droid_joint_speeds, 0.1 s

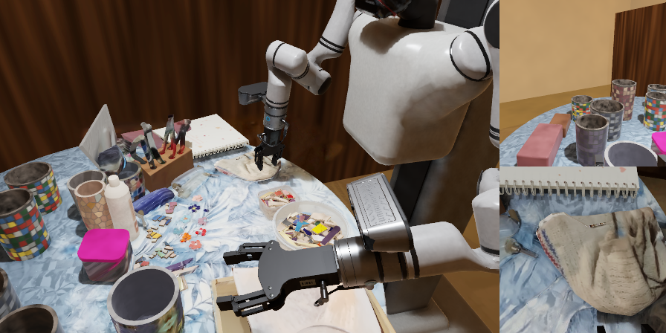R joints 25 126 -109 -108 -171 -124 290, 236 -185 74, 5 -17 -98, -95 -30 1, 42. L joints 10 -122 54 104 104 62 -119, 420 328 244, 93 -25 -28, -26 -97 2, 62. Camera 454 607 605, -17 -82 -55, -98 20 0

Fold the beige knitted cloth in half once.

[-0.36, -0.17, -0.19, -0.05, 0.03, 0.30, -0.14, 0.33, 0.00, 0.00, 0.00, 0.00, 0.00, 0.00, 0.00, 0.00]
